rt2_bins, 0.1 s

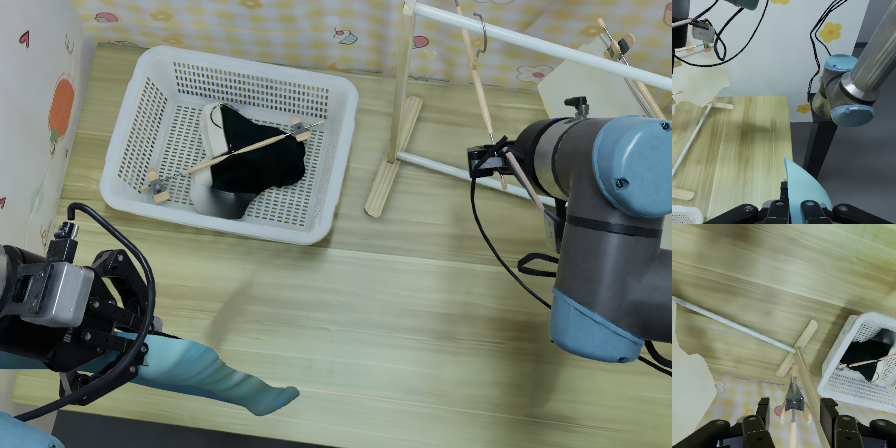R 492 -102 387, 38 21 -90, -30 95 10, 45. L 214 200 531, -4 -64 -77, -100 5 2, 6. Camera 124 40 1255, 29 4 -96, 12 -99 0

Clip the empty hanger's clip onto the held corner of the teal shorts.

0 128 128 128 129 128 129 238 128 128 128 128 128 128 255
